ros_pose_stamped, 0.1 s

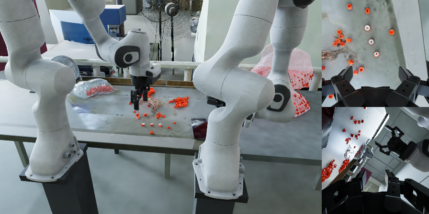R 273 -288 151, 27 96 0, -55 15 82, 36. L 259 27 116, 0 0 -100, -96 27 0, 85. Camera -701 -175 666, 86 10 -50, 12 -99 0
right_pose: {position: {x: 0.2732, y: -0.2882, z: 0.1511}, orientation: {x: -0.118, y: 0.697, z: 0.640, w: 0.300}}
right_gripper: {position: 0.0362}
left_pose: {position: {x: 0.2592, y: 0.0274, z: 0.1160}, orientation: {x: -0.606, y: 0.795, z: 0.002, w: 0.001}}
left_gripper: {position: 0.0848}

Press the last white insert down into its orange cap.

right_pose: {position: {x: 0.2732, y: -0.2884, z: 0.1511}, orientation: {x: -0.118, y: 0.697, z: 0.640, w: 0.300}}
left_pose: {position: {x: 0.2604, y: 0.0263, z: 0.1162}, orientation: {x: -0.606, y: 0.795, z: 0.000, w: 0.001}}
left_gripper: {position: 0.0847}
